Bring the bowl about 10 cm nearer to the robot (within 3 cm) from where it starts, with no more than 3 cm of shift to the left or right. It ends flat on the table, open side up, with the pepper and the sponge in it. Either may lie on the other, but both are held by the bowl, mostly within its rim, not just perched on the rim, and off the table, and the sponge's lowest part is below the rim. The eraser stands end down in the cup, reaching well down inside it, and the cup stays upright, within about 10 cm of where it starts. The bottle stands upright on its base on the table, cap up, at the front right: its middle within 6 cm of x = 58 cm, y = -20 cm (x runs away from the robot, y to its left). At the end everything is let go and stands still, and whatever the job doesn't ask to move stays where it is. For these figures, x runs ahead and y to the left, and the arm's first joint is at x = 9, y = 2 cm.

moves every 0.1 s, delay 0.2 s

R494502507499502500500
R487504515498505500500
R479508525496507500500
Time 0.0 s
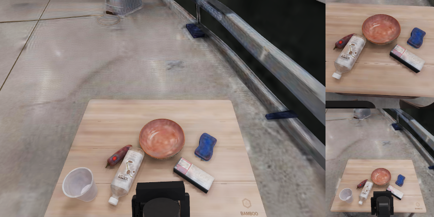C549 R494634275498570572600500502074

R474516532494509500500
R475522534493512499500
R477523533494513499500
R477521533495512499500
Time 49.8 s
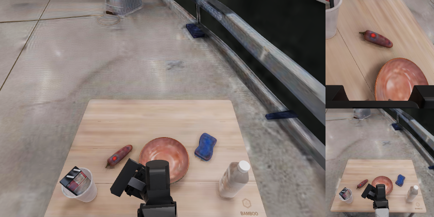C549 R485656304463567564557462573034

R543479532507527509500
R531479532509519506500
R531478538511519505500
R534484541510520505500
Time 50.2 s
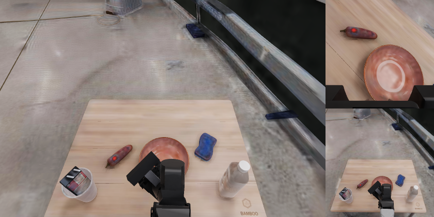C549 R496653306472565571576470558034

R531489538508517504500
R536492541508519505500
R539493542507520505500
R535494540507518505500
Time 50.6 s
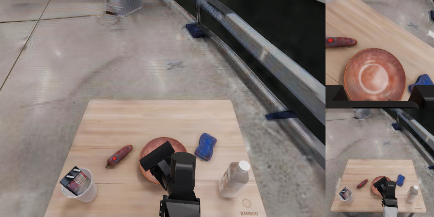C549 R503649312480560577586473543034

R539494541508519505500
R541496541508521506500
R535497537507518504500
R538500539507520505500
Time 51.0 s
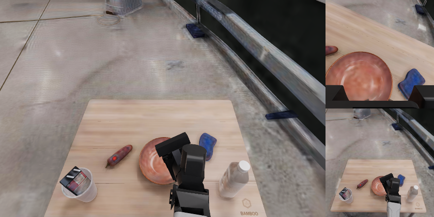C549 R512648320489557582594478527034

R540503539507522506500
R533502535507518504500
R536508533507521505500
R537512533507523506500
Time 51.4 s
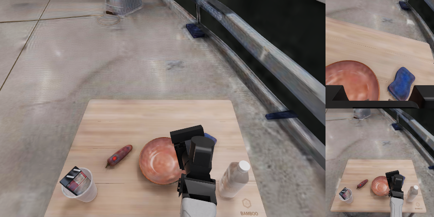C549 R520649328500554584598485509034

R539520537508526507500
R541528535507528508500
R538534530506526507505
R534533526506522505505
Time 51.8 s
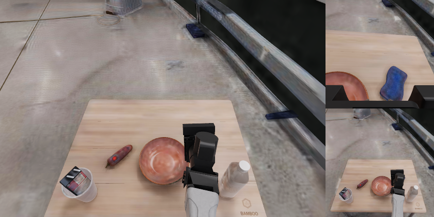C549 R527654334514553584599493488034

R529528524507518503500
R523515521507513501500
R522510521507510499526
R522508521507508498527
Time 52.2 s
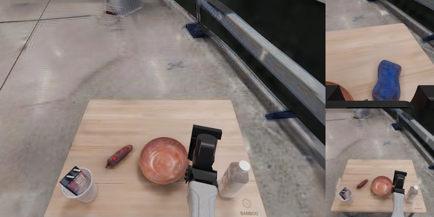C549 R532665337524554580596500472038

R523510521506507498515
R522513519505506498500
R520514517503505498500
R517512515503504497500
